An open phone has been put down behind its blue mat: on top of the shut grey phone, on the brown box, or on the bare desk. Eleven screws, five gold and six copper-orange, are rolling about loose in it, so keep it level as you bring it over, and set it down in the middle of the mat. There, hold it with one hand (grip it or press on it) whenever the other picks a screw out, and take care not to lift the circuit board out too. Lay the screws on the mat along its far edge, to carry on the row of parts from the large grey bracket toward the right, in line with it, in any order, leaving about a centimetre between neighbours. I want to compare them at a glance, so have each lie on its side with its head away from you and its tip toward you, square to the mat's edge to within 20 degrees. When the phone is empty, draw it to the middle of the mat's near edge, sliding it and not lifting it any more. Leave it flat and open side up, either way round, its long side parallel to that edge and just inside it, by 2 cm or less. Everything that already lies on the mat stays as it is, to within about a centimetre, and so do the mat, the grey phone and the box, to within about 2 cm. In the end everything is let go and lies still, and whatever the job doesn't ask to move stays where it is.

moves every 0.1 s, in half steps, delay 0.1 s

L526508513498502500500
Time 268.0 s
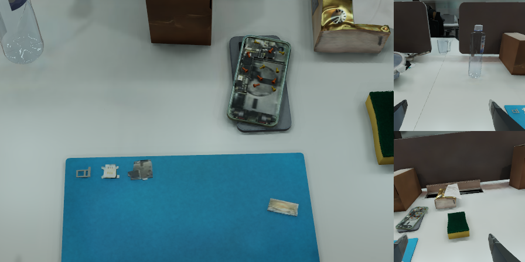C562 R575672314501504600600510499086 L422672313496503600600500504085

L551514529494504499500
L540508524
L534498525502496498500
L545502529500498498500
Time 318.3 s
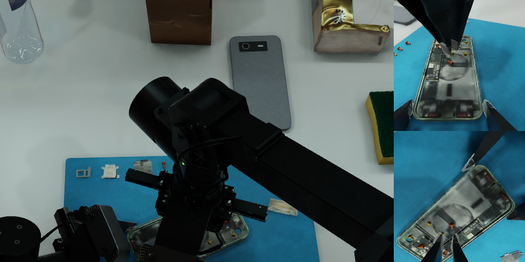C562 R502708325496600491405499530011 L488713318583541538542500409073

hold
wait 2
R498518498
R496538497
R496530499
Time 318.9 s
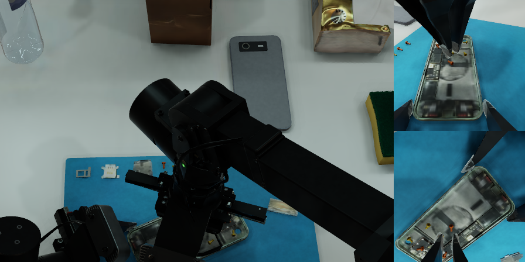C562 R502710324495600491405498530011 L488713318583541538542500409073

R496526501
R498526500
R500522500
R500514500
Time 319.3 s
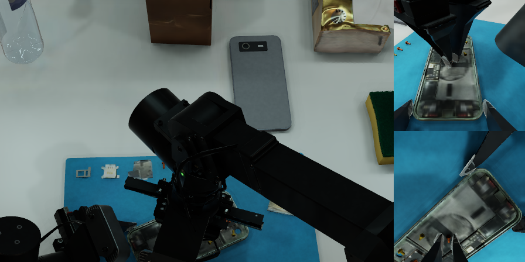C562 R502714324495600492405498530011 L488713318583541538542500409073

R500508500500498500489
R500508500500498500489
R502508498
R502506500
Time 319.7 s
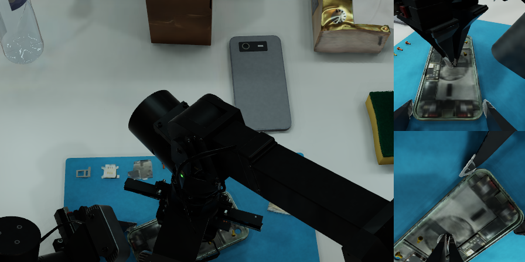C562 R502714324495600492405497530004 L488713318583541538542500409073

R502506500
R502478498
R502448498
R500452500
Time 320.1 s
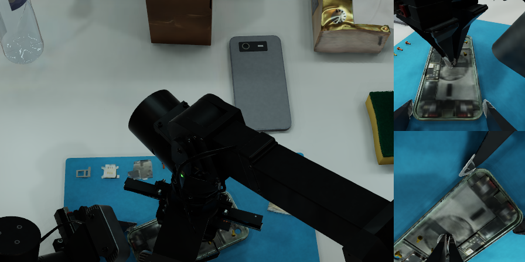C562 R501712325495600492405497530004 L488713318583541538542500409073

R502470498
R503488496
R502490498
R500490498
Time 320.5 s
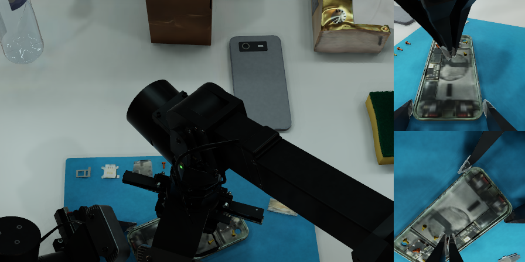C562 R502709325495600492405498530004 L488713318583541538542500409073

R500490498
R500490500
R500492500
hold
hold
